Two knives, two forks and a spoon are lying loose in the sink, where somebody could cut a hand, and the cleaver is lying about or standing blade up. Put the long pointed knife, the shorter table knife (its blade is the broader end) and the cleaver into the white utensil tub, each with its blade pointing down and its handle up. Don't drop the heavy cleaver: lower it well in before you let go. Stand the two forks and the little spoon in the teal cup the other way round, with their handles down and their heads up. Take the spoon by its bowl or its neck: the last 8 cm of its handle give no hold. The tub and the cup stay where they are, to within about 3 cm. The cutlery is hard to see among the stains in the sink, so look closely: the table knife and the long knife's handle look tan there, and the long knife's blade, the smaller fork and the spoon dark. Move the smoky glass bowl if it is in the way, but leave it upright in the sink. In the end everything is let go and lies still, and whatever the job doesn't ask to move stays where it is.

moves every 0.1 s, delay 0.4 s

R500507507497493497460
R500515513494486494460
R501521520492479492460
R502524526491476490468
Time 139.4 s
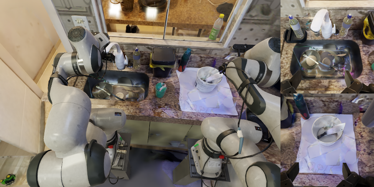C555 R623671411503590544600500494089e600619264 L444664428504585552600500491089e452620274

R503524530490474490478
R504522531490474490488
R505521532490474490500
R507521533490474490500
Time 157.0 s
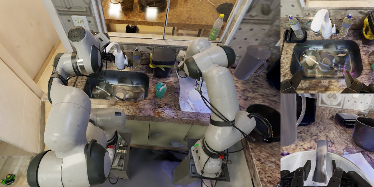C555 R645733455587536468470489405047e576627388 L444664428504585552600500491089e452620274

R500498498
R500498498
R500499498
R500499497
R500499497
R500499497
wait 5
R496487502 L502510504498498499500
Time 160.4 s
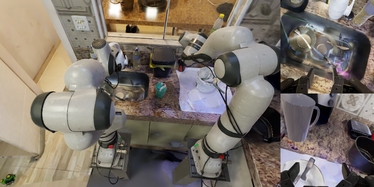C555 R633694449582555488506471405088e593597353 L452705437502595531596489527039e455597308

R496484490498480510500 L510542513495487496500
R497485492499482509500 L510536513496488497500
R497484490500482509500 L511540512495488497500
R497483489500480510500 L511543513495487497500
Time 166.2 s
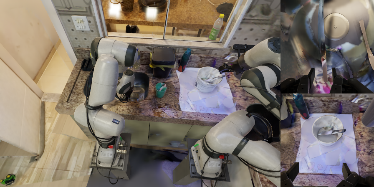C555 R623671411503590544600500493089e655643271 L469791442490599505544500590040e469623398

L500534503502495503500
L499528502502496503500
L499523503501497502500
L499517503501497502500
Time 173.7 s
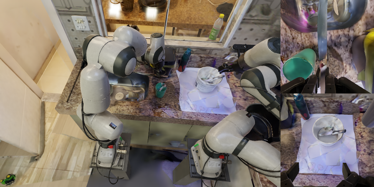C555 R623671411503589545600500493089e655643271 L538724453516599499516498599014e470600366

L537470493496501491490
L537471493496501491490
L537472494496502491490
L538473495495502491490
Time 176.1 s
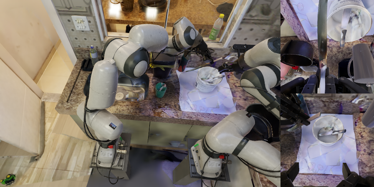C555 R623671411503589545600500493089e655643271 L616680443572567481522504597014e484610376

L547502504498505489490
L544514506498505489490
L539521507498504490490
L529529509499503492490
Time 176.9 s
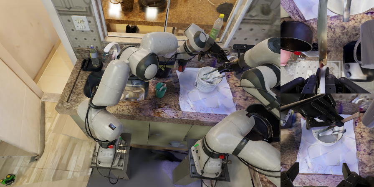C555 R623671411503589545600500493089e655643271 L641682441581551471531504595014e496627386

L503537508
L502536508
L502533508
L502521508
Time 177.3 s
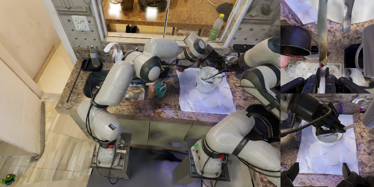C555 R623671411503589545600500493089e655643271 L644698441582549470532505595014e500636390

L502516509
L503511509
L502510509
L502507509
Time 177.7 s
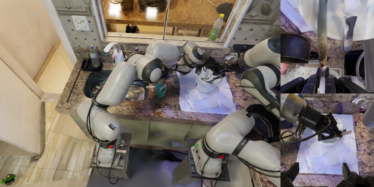C555 R623671411503589545600500493089e655643271 L644710441582549470532505595014e502641391

L502505509
L502503509
L503501509
L503501509
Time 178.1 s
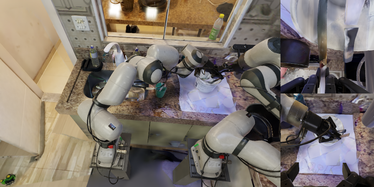C555 R623671411503589545600500493089e655643271 L644717441582549470532504595014e503644392

L502499509
L502499509
L502500509
L502498508
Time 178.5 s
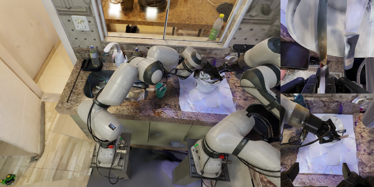C555 R623671411503589545600500493089e655643271 L645721441582549470532504595014e503646393

L502496508502499498518
L502496508502499498518
L501496508502499498518
L501495507501500498508
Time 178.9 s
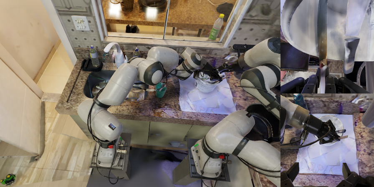C555 R623671411503589545600500493089e655643271 L645722441582549470532504595014e503647393

L501494507
L501494507
L500495505
L499498503
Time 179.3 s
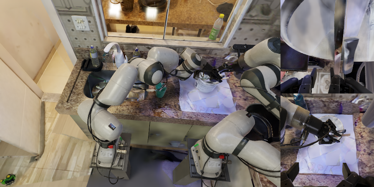C555 R623671411503589545600500493089e655643271 L645723442582548470532504595032e503648393

hold
hold
L500501498
L500501498
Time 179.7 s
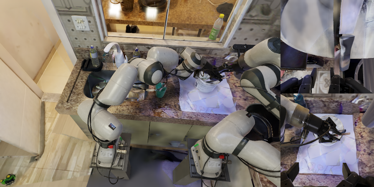C555 R623671411503589545600500493089e655643271 L645721443583547471531502595032e503648394

hold
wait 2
L489491503
L480482507
L466464511500499501500
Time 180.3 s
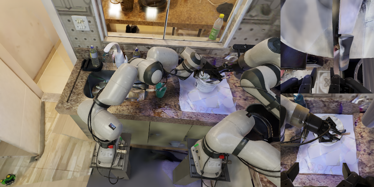C555 R623671411503589545600500493089e655643271 L645721444584547471531502595032e503649394

L454448512500498502500
L444458506499494504500
L438474500497489506500
L436493494496486507500
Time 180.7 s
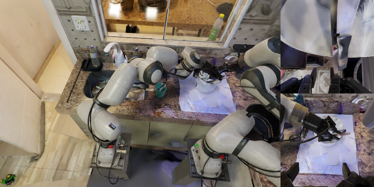C555 R623671411503589545600500493089e655643271 L644719445584546471532502595032e502647394

L436508490496484509500
L435516488497484511500
L435517488498484512500
L433515489498485513506
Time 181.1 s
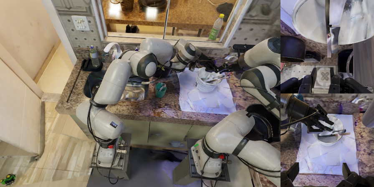C555 R623671411503589545600500493089e655643271 L633707451585546475527503596032e494636394

L431512490498485514506
L431510492498486514500
L430508493497485515500
L429506494497485515500
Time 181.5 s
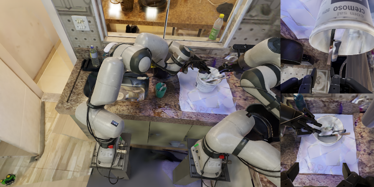C555 R623671411503589545600500493089e655643271 L618711451584553486512509599033e486623390

L430505494497486515500
L429505494497487516500
L428505494497488517500
L429505495498488517500
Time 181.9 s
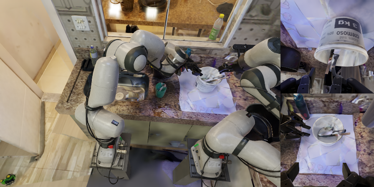C555 R623671411503589545600500493089e655643271 L606714450579560491503511599038e482616385

L429505495498489516500
L430505495499489516500
L431505495499490516500
L432506495499490515500
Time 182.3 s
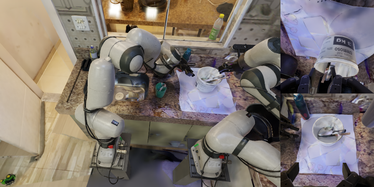C555 R623671411503589545600500493089e655643271 L589716449571570496492514599038e477608378

L433506496499491515500
L434506496499492514500
L435507496499493514500
L436508496498494513500
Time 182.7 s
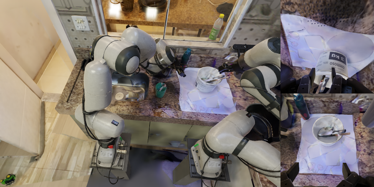C555 R623671411503589545600500493089e655643271 L573718450561579499484513598038e474604373

L437508496498494512500
L438510497498495512500
L439511498499496512500
L441512498499496512500
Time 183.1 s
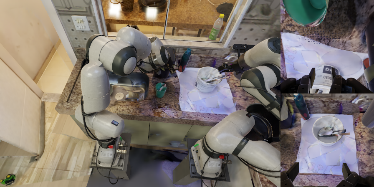C555 R623671411503589545600500493089e655643271 L560721451552586501480511597038e471601369

L442514499499497511500
L443515500499497510500
L444516501499498510500
L445519502499498510500
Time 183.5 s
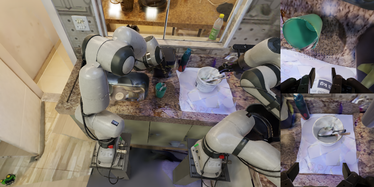C555 R623671411503589545600500493089e655643271 L545725453541591501478509597038e469600368

L447523503499499510500
L450526503499499509500
L452529504499499509500
L454531506500500509500
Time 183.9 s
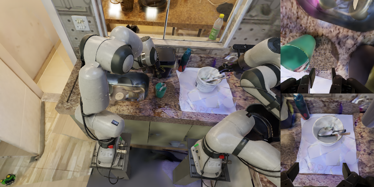C555 R623671411503589545600500493089e655643271 L530731456531595501479506598038e467600369

L455531507500501508500
L456532510501501508500
L457533512502502507500
L459533514502503507500
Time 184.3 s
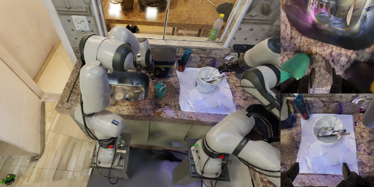C555 R623671411503589545600500493089e655643271 L519737457523597500481505598038e467601372

L459533516502504507500
L460533518502504507500
L461532518502504506500
L461533518502504506500
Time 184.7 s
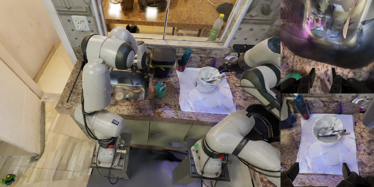C555 R623671411503589545600500493089e655643271 L506748460514599498484504599038e467605378

L460533518502504506500
L460533518502504505500
L460533519502504505500
L460533519502505505500
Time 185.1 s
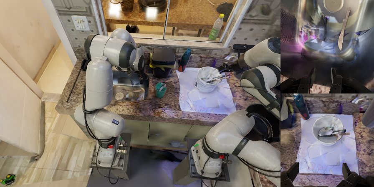C555 R623671411503589545600500493089e655643271 L496758463507600498489503599038e468609385

L460532519502505505500
L461532519502505505500
L461532519503505505500
L461532519503505505500
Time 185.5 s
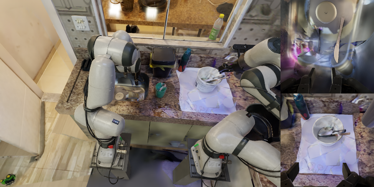C555 R623671411503589545600500493089e655643271 L487766467502600497494503600038e468615391

L463530517503504505500
L466526516502504504500
L471521514502503503500
L475516513502502502500
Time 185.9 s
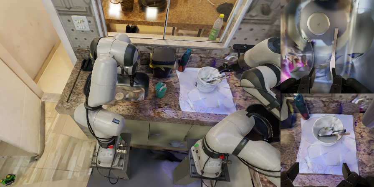C555 R623671411503589545600500493089e655643271 L477776471497600498500502600038e468621397

L479512511502502502500
L482508509502501502500
L484506507
L485504506
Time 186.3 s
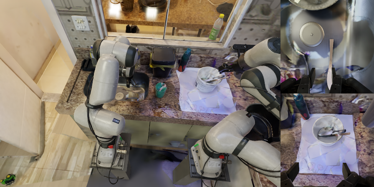C555 R623671411503589545600500493089e655643271 L469784474493600498505502600038e468628402

L485504505503500501500
L485504505
L484504505502500501500
L486503504
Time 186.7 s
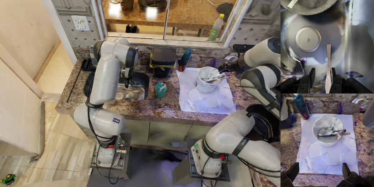C555 R623671411503589545600500493089e655643271 L465788476491600498508502600038e468631405

L488501504
L490499503
L491497502
L491497502
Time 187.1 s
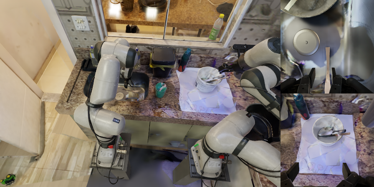C555 R623671411503589545600500493089e655643271 L463790477490599499509502600038e468633406

L492497501
L494497499
L497498498
L500498496
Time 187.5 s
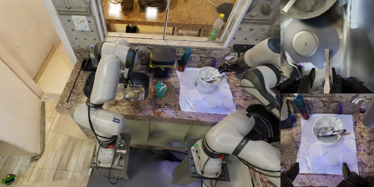C555 R623671411503589545600500493089e655643271 L462790478490599499509502600038e467634406

L501498496
L502498496
L502498497
L502497498
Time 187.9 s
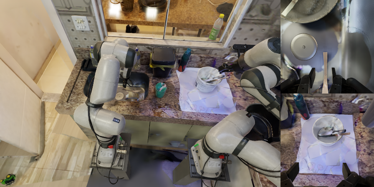C555 R623671411503589545600500493089e655643271 L460790478490599500508501600038e467634406

L502497499
L502497499
L502498499
L502499499
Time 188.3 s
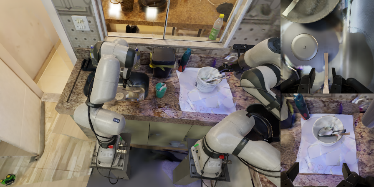C555 R623671411503589545600500493089e655643271 L460790478489599500508501600038e467634406

hold
hold
hold
hold
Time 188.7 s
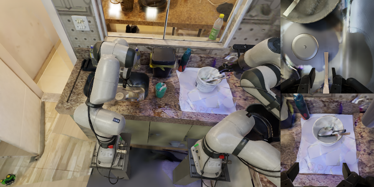C555 R623671411503589545600500493089e655643271 L460790478490599500508500600038e467633406

hold
L500512500
L500523500
L500529500
L500533502
L500538506
L500542509
L501541511
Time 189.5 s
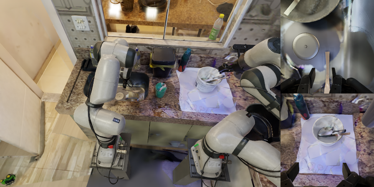C555 R623671411503589545600500493089e655643271 L460791476490599500508501600038e467634406

L501539512
L501533512
L500527512
L500521512
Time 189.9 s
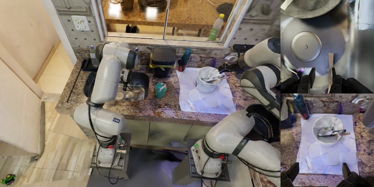C555 R623671411503589545600500493089e655643271 L460799475489599499508502600038e468639409

L500517511
L500514510
L500512510
L500511509502500499463
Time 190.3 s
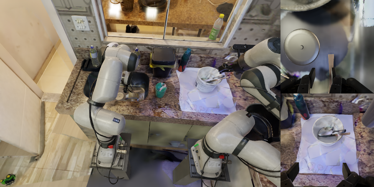C555 R623671411503589545600500493089e655643271 L461806475489599499509502600038e469645411

L500510509502500499463
L500510508502500499467
L500510507501500499477
L500509506501500499488
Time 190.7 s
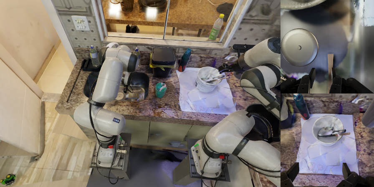C555 R623671411503589545600500493089e655643271 L460807475489599499509502600034e469647412

L500507505
L500505503
L500505501
L500505499
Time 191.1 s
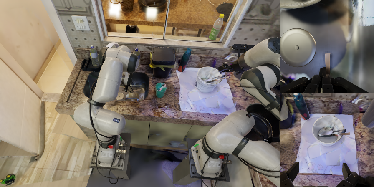C555 R623671411503589545600500493089e655643271 L460808476489599500509501600001e468648412

L500505498
L500505498
L500504498
L500504498
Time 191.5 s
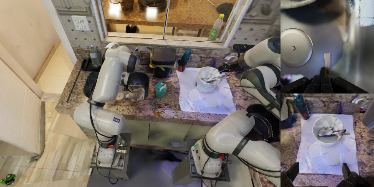C555 R623671411503589545600500493089e655643271 L460809478490599501509500600000e468648412

L500498498
L501492498
L500472498
L500453498
L500442497
L499436493
L498448487497499501500
L497462483497499501500
L497475483497500502500
L496482485497500502500
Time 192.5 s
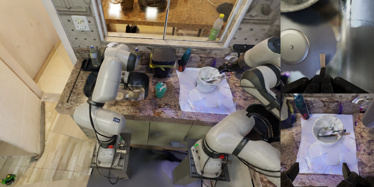C555 R623671411503589545600500493089e655643271 L461802481491599503509497600000e467645411

L496485485497500502500
L497486486497500502500
L498486488
L499488492
